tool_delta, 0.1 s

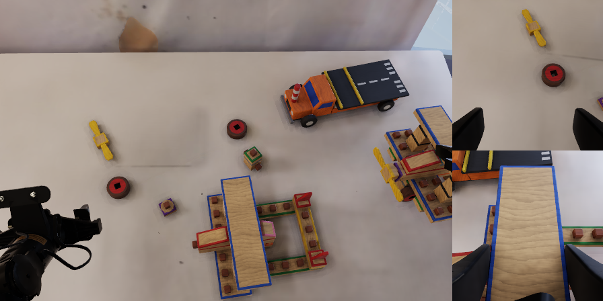R 464 680 377, -23 70 68, 97 11 22, 63. L -294 656 228, -10 74 67, 99 1 13, 77. Camera 845, 0 88 48, 100 0 0

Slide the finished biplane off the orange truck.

R490506492495508501460 L500501500500500500501
